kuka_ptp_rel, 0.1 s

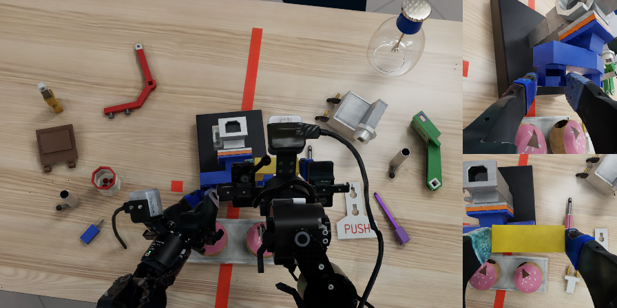R joints 4 12 -30 115 3 -25 -74, 296 -60 170, 61 10 -78, 15 -99 -2, 62. L joints 17 -10 26 81 -49 -6 -12, 265 39 81, 88 -35 -32, -4 -73 69, 26. Camera 60 -25 895, 32 4 -95, 12 -99 0

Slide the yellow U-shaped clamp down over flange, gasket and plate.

R: PTP_REL {A1 2.15, A2 -1.53, A3 -0.95, A4 -1.56, A5 -0.46, A6 0.06, A7 -1.28}
R: GRIP(47.7)
L: GRIP(12.4)
